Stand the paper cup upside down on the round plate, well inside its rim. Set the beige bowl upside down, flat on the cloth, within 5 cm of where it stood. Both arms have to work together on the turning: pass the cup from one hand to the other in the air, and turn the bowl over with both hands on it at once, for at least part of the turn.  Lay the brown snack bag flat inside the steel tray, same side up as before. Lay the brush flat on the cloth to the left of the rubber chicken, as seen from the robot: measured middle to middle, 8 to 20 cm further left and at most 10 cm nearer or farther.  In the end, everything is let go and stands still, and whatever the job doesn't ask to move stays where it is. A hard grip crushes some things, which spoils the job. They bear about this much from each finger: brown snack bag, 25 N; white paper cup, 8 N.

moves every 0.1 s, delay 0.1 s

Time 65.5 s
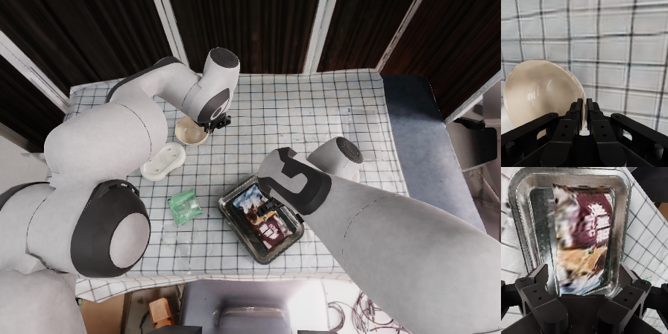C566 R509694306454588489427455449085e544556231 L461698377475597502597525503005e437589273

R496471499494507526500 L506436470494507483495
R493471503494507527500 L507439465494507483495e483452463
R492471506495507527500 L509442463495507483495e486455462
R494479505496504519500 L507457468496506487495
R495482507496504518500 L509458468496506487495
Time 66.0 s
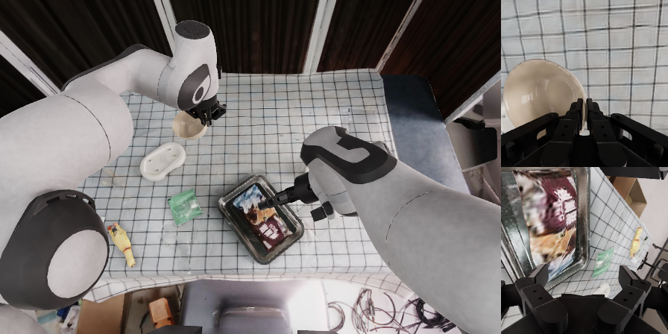C566 R507683307426567491441430459085e549555231 L463680371493600500600507497005e430578265

R492483508495504520500 L511457467496506486495
R493489506496503517500 L510465472497506488495
R495489508495503518500 L510460470497506487495
R495488510495504521500 L511456467496507486495
R495490508495503517500 L510462471497506488495
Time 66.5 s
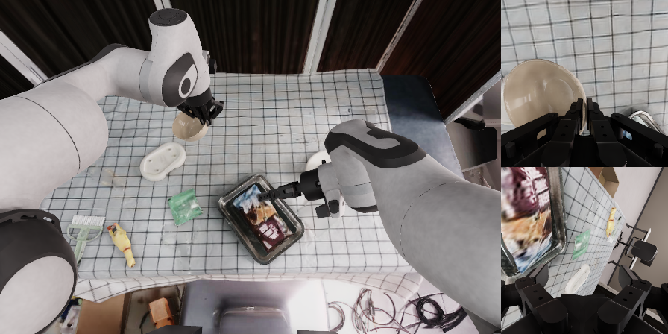C566 R504675310413549495456417464085e551556234 L465669365506600498600494493005e427570258

R496489509495503518500 L510458468497507488495
R494487510495504520500 L512455464496507486495
R494489507496503517500 L511463468496506488495
R494489508496503518500 L511459466496507488495
R493486510495504521500 L513456464497507486495
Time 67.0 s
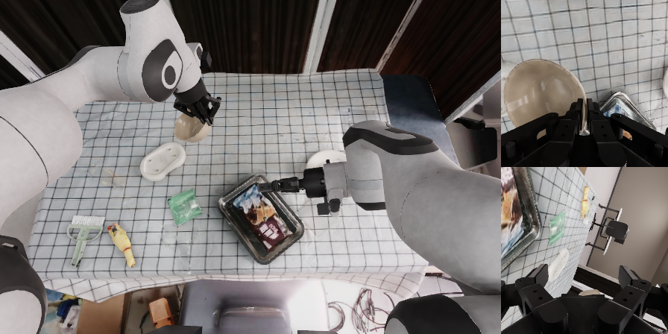C566 R502669314404527500474408470085e552559240 L468658358520598495597480489005e426564250

R493489507496502517500 L512463468497507488495
R493489508496503519500 L512460466497507488495
R491487510496503521500 L514457463497508486495
R492490507496502517500 L514464468498507488495
R492490508496502519500 L514461465498507487495
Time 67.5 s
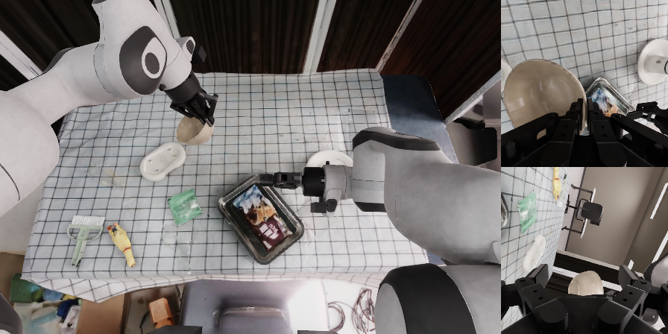C566 R500663317400505507494403475085e553563245 L471648351532594491593467485005e425560243

R491487509496503521500 L517459462498508486495
R493489507496502518500 L515465467498507488495
R492489508496502519500 L517462465499507487495
R492488509496503521500 L519461463499508486495
R493489507497502518500 L518466466499507487495
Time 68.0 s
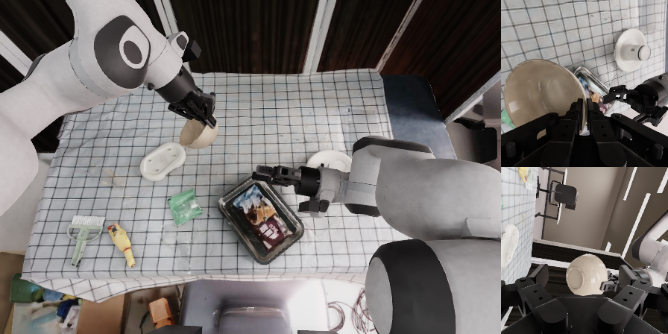C566 R497657321402483513514403478085e553567251 L475638343543589487588455483005e427556237

R493491506496502518500 L518469467500507488495
R493491506497502517500 L520471468500507488495
R493490506497502517500 L521473469500507488495
R495493504497500514500 L518477473500506490495
R495493504497500514500 L516480476500505492495
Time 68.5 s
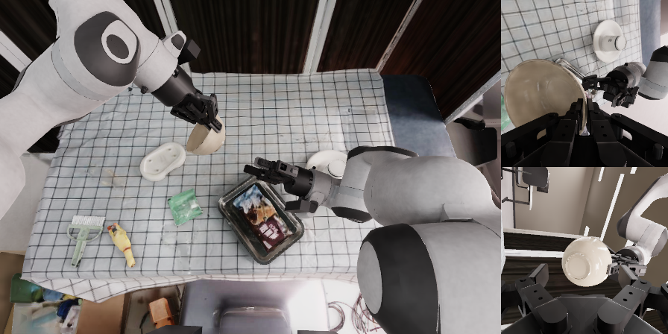C566 R494653324409464520532407479085e553572256 L479631336552584483581445480005e429554231

R495492504497501515500 L515483479501505492495
R495492504497501515500 L515484481501505493495
R495493503497500514500 L514484481501505493495
R496496502497499511500 L513484482501505493495
R497496502497499511500 L512484484501504494495
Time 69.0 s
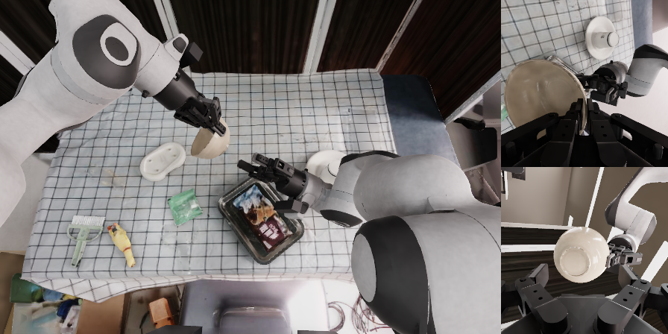C566 R492649326416452525544413479085e553575259 L481630333555582482579442479005e430553229

R497495503497499512500 L510484486501504494495
R496494502497499513500 L509485486501504495495
R497497501497498510500 L509485487501504495495
R498499500497497507500 L509485487502504495495
R501500500498497505500 L508486489502503496495
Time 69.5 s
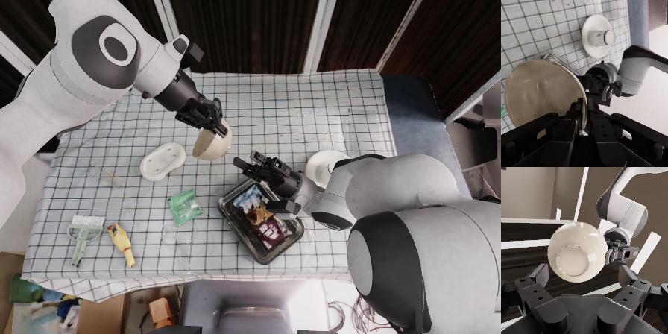C566 R490648327422445528551417478085e553577262 L482629332557580481577440479005e430553229

R502499500498497505500 L505491492501502498495
R502499500498497504500 L502495495
R501500499498497504500
R500501499498497503500
R499501499499498502500 L500502502
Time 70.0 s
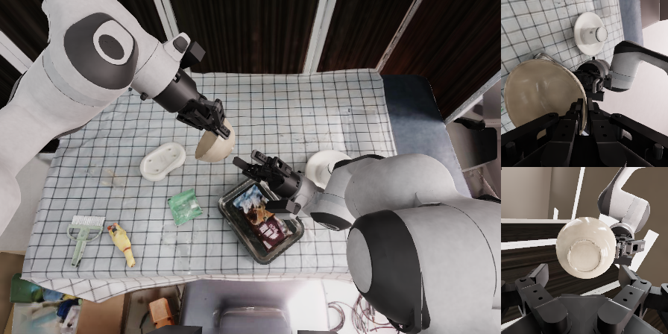C566 R490647327423443528553418480085e553578262 L484626329558579481576439476005e432552225

L500502502
L501501503
L501500503
L501500503
L501500503
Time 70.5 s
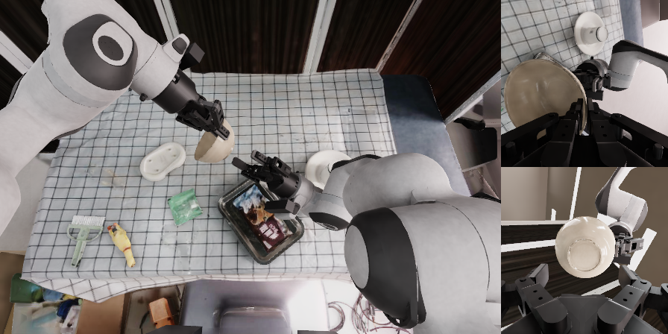C566 R490648327424442527555419481085e553579263 L484626329558579481575439476005e432552225

L501500503
L501500503
L501500503
L501500503
L501499503
L501499503
L501498502
L501499501
hold
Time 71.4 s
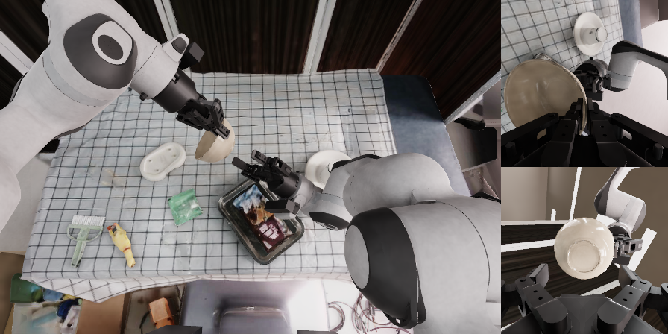C566 R490648327424442527555419481085e553579263 L484626329559579480575438476005e431552226

hold
hold
hold
hold
hold
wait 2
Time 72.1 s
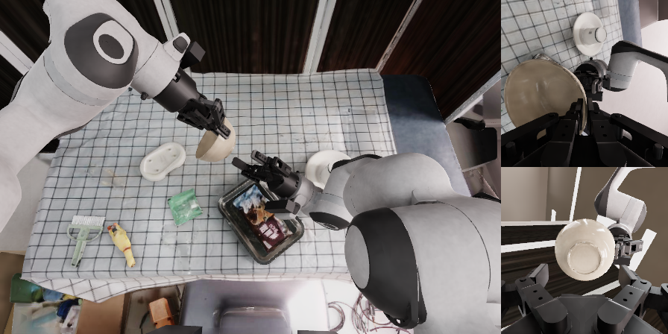C566 R490647327423442527555419481085e553579263 L484626329559579480575438476005e431552226

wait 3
R496498501500500501500
R491495502501499502500
R483490505502499504500
R476485508502499506500
R475484510502500506500
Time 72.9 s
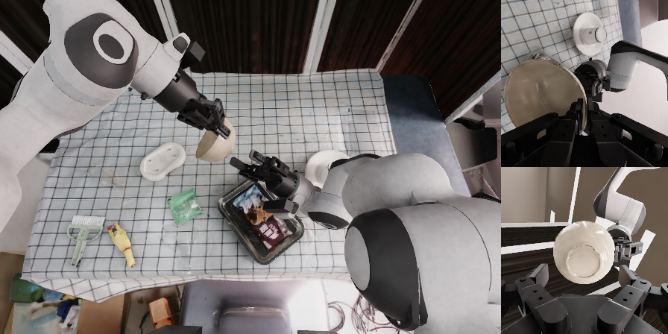C566 R488646327424441525556420481085e553579263 L484626329559579480575438476005e431552226

R477484512501501505500
R481487512500501503500
R484490513
R487493512
R489495512
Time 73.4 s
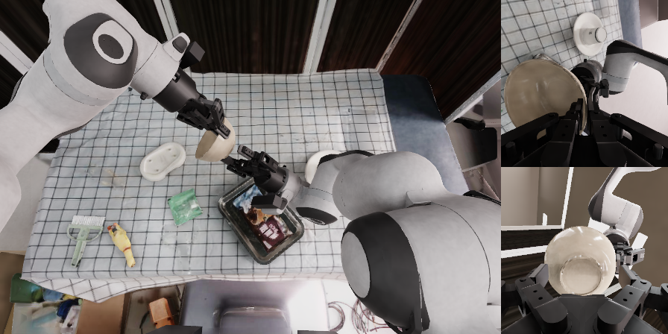C566 R482641328426437523560423480085e551579263 L484626330559579480575438476005e431552226

R491497510
R492499510
R493500509
R493501509
R493501509498501501493
R493500509498501501493
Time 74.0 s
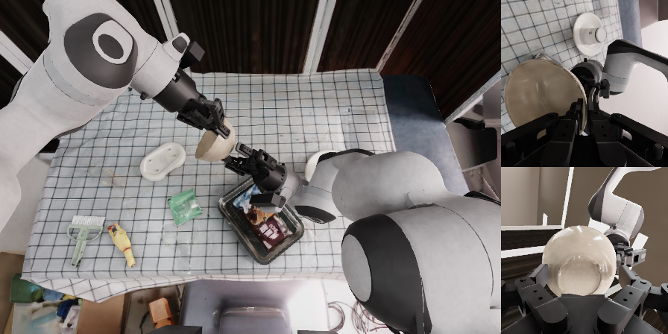C566 R481640328426437523560422479084e551578262 L484626330559579480575438476005e431552226

R493500507499501500493
R495498505
R497498504 L502501499
R499498503 L502501498
R500499503 L503501498
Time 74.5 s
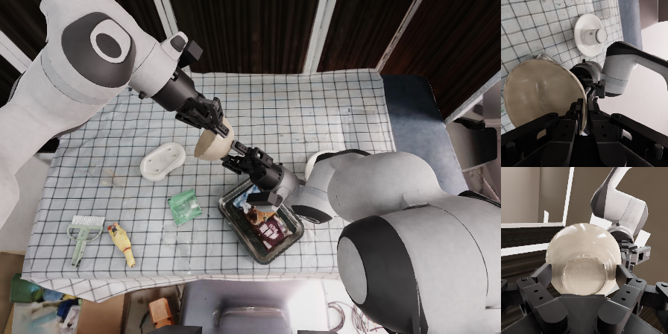C566 R480640330426437525559422480078e550578262 L483626330559579481575438476005e431552226

R500499502 L503502498
L503502497
L503503497
R500501501499500498500 L502504497499501498495
R500502501499500496500 L501504497498501496495
R500504500497500492500 L499506498497501491495
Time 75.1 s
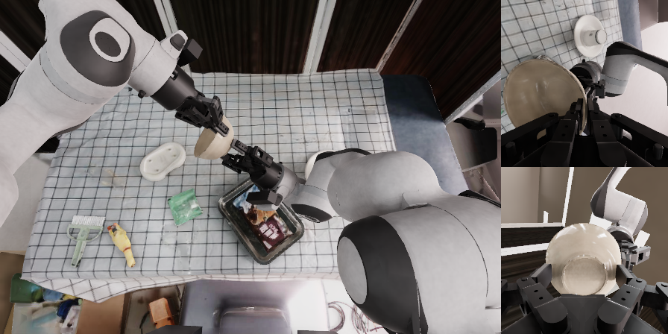C566 R479640330426437525559422480078e550577262 L483625330559579481575438476005e431552227

R501505500496500487500 L498507498495501487495
R502506498494500483500 L497507498494501481495
R503505494494500480500 L496506497493502478495
R503505490493499477500 L496506495492502475495
R504504487492499476500 L497505494491503473495
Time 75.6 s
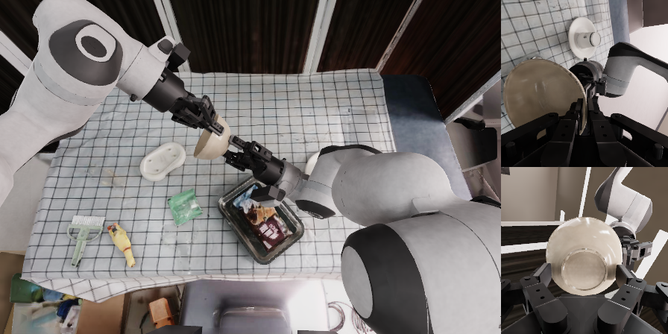C566 R479643334418450528548414484078e550573258 L480628332568570479567429480005e427554231

R505504486492499474500 L497506495491503471495
R505504486492499474500 L497506495491503470495
R504503486492499474500 L498506496491503470495
R504503487493499475500 L498505496491503471495
R504500487495500483500 L501502496494503478495
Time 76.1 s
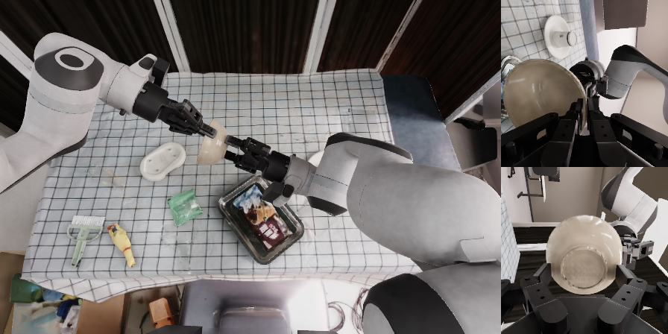C566 R479646333407480531519402494078e550563245 L476632333585545474544411489005e418559239

R504499488496499485500 L502501496495503479495
R503499488497499487500 L502500496496503481495
R503499489497498488500 L503500496497503483495
R502499489497498488500 L502500496497502483495
R501499489497498487500 L501500496497502482495
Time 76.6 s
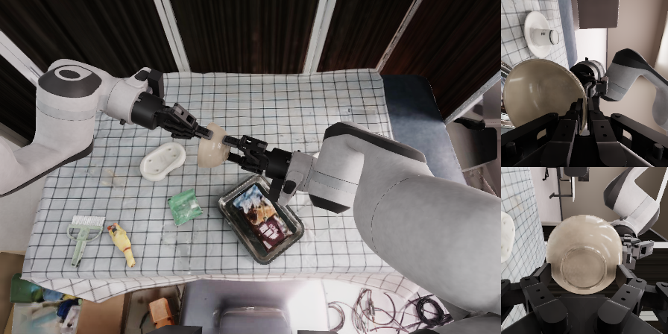C566 R479648333406499533501400500078e550558236 L473635334592527472527404495005e411564247

R501498489497498488500 L502499496497502483495
R501498489498498489500 L502499496498502484495
R501498489498498491500 L502498496498502485495
R501497490499498494500 L504497496499502488495
R501497490500498496500 L505495496500502491495
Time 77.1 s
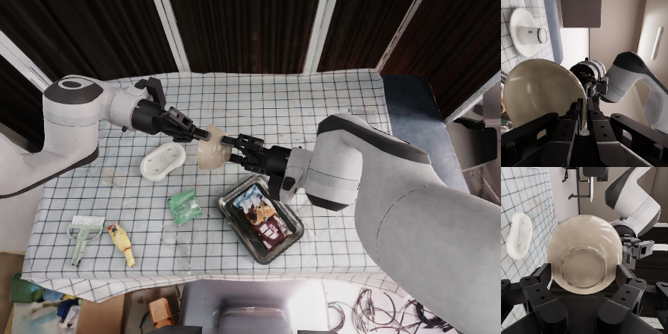C566 R479649333406513533488401505078e549555231 L472637334595514471514401499005e406569251

R500496490501498498500 L505494495501502493495
R500495490 L505493495501502493495
R500495490 L505493495501501494495
R500495490 L505493495501501494495
R500496490 L505494495501501494495
R500496490 L505494495501501494495
R500496490501498498507 L505494495501501494495
R500496490501498498507 L505494495501501494495
R500496490501498498507 L505494495501501494495
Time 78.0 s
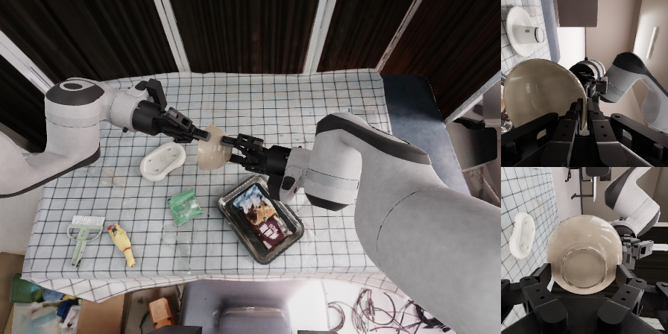C566 R479649333407514533487401505081e549555231 L472637334595512470512401500005e405570252

R502498490 L505494496502501494495
R502499490 L504495497501501495495
R502499490 L504496497501500495495
R502499491 L504496498501500496495
R502499491 L504496498501500496495
R502499491 L504496498501500496495
R502499491 L504496498501500496495
R507499489 L503496498501500496495
R511498488 L502496499501500496495
R521496484 L495502508501498496495
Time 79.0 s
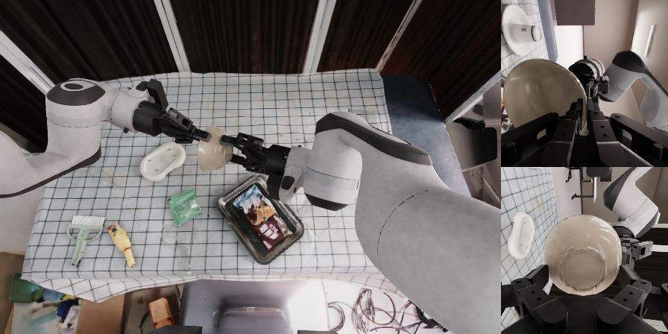C566 R479648333406514532486401504085e550555230 L472637334595510469511401499005e405570252

R531495481 L489508518501496496495
R536495480 L484515530501494496495
R538498478 L480520542502492497495
R537503475 L477522551503491497495
R529507476 L482516544503492498495
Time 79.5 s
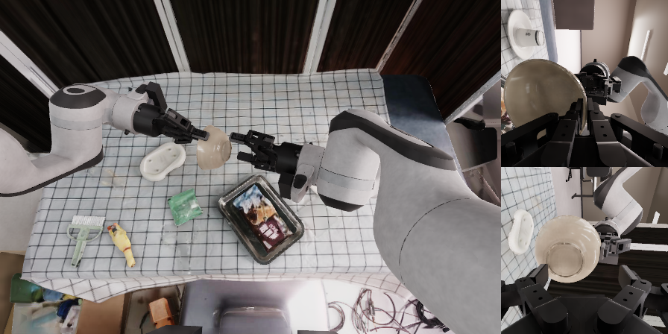C566 R486644332407514533486401503085e551553226 L470641338596508472509400502005e403574255

R526508476498498496500 L483517545503493499495
R524508476498498493500 L484518546503492500495
R525507477498498491500 L483520550503491500495
R523507479499499491500 L485515542502493500495
R524508479499499489500 L484516543502493500495
